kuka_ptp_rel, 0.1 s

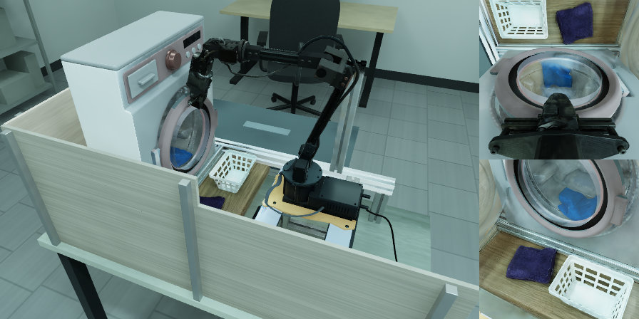R joints 3 -17 16 0 71 2, 279 18 320, 31 -2 -95, 0 100 -2, 0. Camera -129 718 752, 31 -74 -60, -92 -39 0

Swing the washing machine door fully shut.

PTP_REL {A1 -0.04, A2 0.26, A3 -0.20, A4 -0.01, A5 -0.08, A6 0.00}
